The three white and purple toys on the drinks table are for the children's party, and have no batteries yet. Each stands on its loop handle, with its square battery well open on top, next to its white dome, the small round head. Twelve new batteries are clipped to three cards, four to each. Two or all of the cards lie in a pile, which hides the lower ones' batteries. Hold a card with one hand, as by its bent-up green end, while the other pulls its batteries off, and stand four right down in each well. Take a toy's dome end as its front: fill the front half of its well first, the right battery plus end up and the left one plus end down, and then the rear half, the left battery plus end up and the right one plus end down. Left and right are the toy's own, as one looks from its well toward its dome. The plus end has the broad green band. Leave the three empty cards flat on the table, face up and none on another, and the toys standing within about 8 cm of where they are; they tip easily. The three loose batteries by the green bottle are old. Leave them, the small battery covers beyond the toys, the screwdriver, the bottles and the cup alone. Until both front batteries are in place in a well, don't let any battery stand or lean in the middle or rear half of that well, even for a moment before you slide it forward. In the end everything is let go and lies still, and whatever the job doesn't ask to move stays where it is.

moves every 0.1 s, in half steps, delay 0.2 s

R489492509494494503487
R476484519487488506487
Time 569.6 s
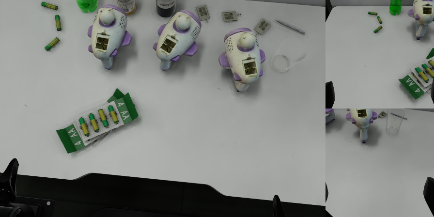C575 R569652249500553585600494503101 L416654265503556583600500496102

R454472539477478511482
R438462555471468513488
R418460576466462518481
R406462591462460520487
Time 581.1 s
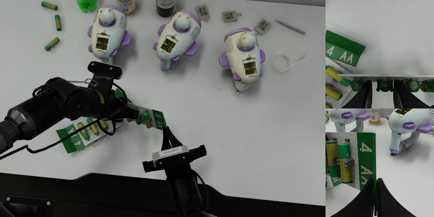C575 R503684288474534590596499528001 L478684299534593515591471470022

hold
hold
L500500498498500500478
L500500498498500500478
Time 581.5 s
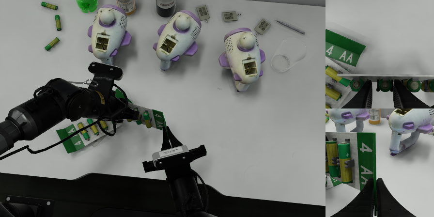C575 R503684288474534590596499528001 L478684299534593515591471470022

L500500498498500500488
L498500500500500500488
L498500500500500500488
L495498494
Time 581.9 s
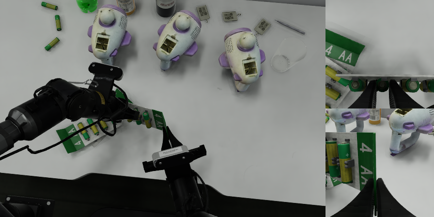C575 R503684287474534590596499528001 L479684299534593514591471470013

L493498489
L490494483
L490492479
L483468478
R504500502 L477444478
R506500501 L470410505513496507490
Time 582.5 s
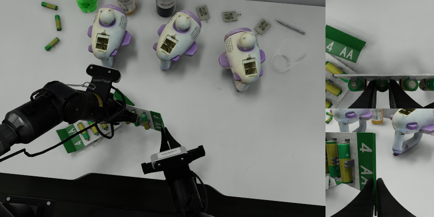C575 R502684287472534590595499530001 L477684297534593515591471470013

R504506500 L466386538525488509490
R504506500 L464386595540482514490
R504504500 L460400627546478515490
R502504500 L456434650546478517490
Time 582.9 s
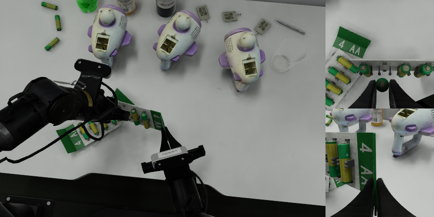C575 R502683287473533591596499529001 L473672299531593521593476471013

R502504500 L454464664544478517490
L459494657538482514490
L464506649533486510490
L473510620525492505490
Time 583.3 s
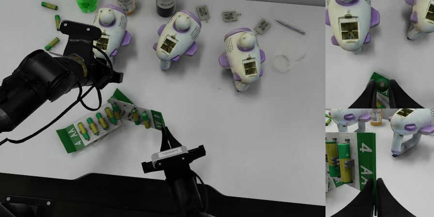C575 R503683287473533590596499529001 L467663321518588544597492477013

L478510595518494502490
L488500558512498499490
L496490533508500499490
L500484518508500499490
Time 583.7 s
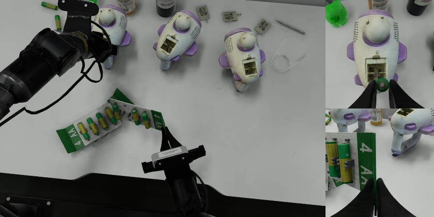C575 R503683287473533590596499529001 L462668338512584553598498482013

L502482514508500497490
L501484512506500497490
L501484512506500499490
L501486510
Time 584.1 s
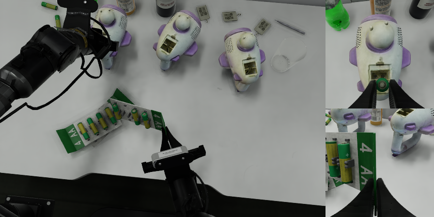C575 R503683287473533590596499529001 L462668340512583554598498481013

L501492506
L498496502
hold
hold
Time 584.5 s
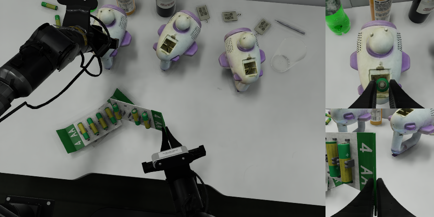C575 R503683287473533590596499529001 L462667341512582555598498481013

L504504504502500498504
L509510509
L511516513
L511522513
L509520509
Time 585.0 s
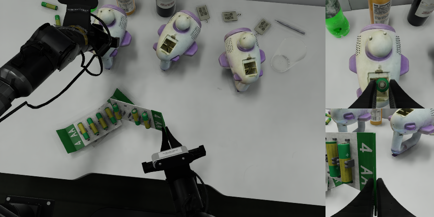C575 R503683287473533590596499529001 L463667342513581557598498481013

L505518506
L502516502
L502518500
L502522498
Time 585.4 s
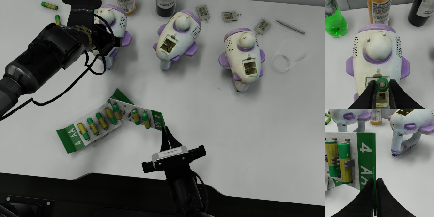C575 R503683287473533590596499529001 L464669344513581557598497481013

L500528496
L497530494
L497530494
L497534494
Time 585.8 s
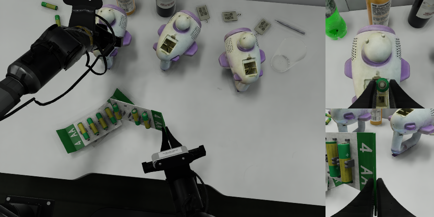C575 R503683287473533590596499529001 L464671345513581558598497481013

L499536494
L499540494
L499546494
L499536494
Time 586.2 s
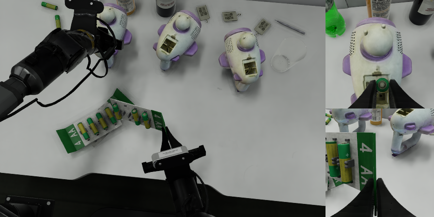C575 R503683287473533590596499529001 L464674345513581557598497481013

L497526494
L497514494
L497512494
L499512494
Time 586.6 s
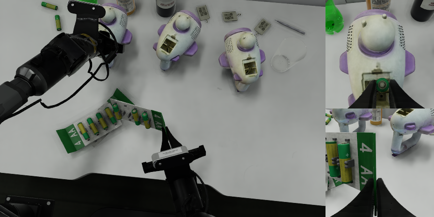C575 R503683287473533590596499529001 L464678345513581557598497481013

L499512494
L499510494
L498506496
L498504496
L498504496
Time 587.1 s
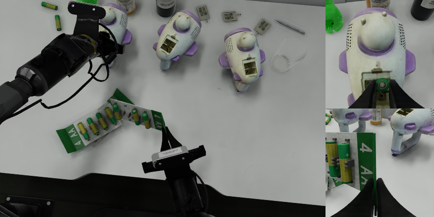C575 R503683287473533590596499529001 L464679344513581557598497481013

L498504496
L498502498
hold
hold
hold
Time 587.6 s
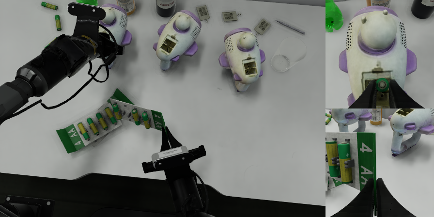C575 R503683287473533590596499529001 L464680344513581557598498481013

L500500500502500500514
L500500500502500500507
hold
L502496502
L502494504
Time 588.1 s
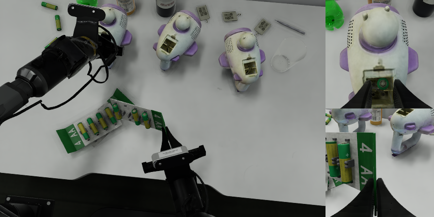C575 R503683287473533590596499529001 L463680344512582556598498481021

L502496502
L502496502
L501480494
L500464486
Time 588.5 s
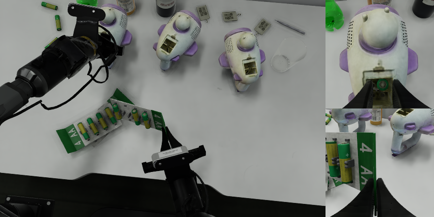C575 R503683287473533590596499529001 L464680344513581557598498481020

L509442455492504499500
L520428425483506496500
L540436387471514491500
L555446363464518486500
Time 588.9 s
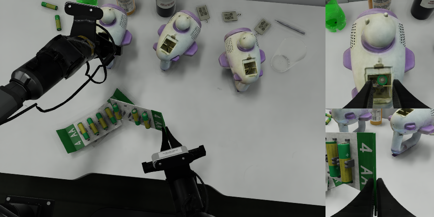C575 R503683287473533590596499529001 L464675341513582556598497481020

L566472348456522483500
L569494341454522483500
L564522348454522485500
L557538359458520487500
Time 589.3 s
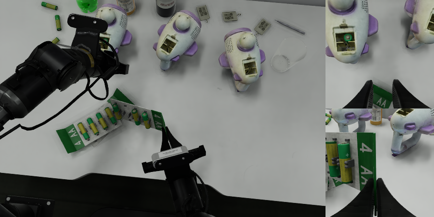C575 R503683287473533590596499529001 L472666321523589539596486475020

L543546395469516489500
L534546424479510492500
L521528457489506495500
L514510480496504496500
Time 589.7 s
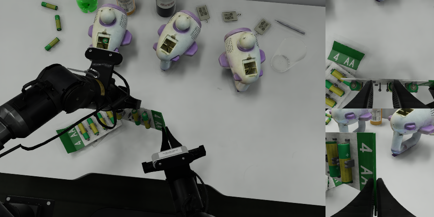C575 R503683287473533590596499529001 L480672301532593518592474471020

L509502491
L507500493
L507500493
L507500493
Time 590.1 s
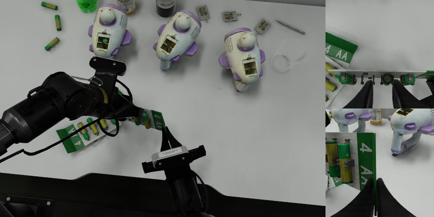C575 R503683287473533590596499529001 L481675298533593515592473471020

L506500495
L504500496
hold
hold
